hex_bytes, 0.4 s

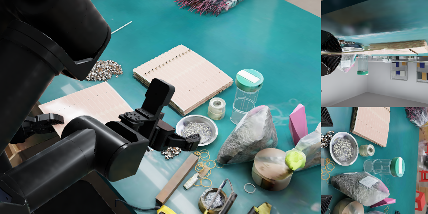R 54 744 661, 52 58 63, 77 0 -64, 105. L -307 869 796, 96 9 28, 8 -100 5, 3. Camera 959, 0 71 70, 100 0 0

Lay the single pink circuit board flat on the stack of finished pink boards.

8008008008008008000007FC8108077F87FA7F0FFF
